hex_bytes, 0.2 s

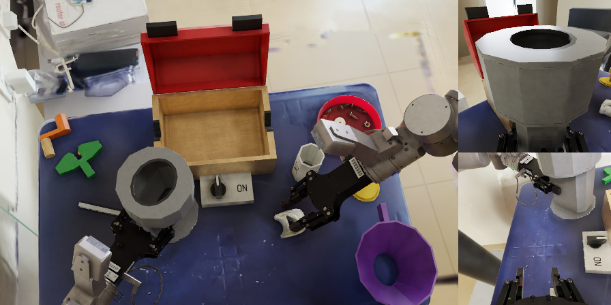R 105 838 216, -76 52 -39, -25 33 91, 38. L -122 857 225, 52 17 83, 85 -1 -53, 54. Camera 988, 0 93 36, 100 0 0

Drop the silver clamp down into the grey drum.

6C784C7C5786709759892800800800800800800744
